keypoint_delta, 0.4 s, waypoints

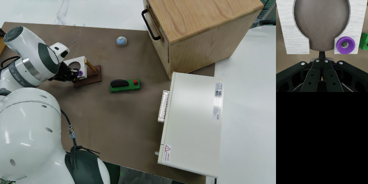R -445 658 318, -1 100 -2, 99 1 15, 0. L -568 665 393, 99 -1 17, -2 -100 5, 15. Camera 810, -17 93 34, 98 18 0

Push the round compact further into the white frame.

R496500517498500497507499499 L500500500501515500500485502
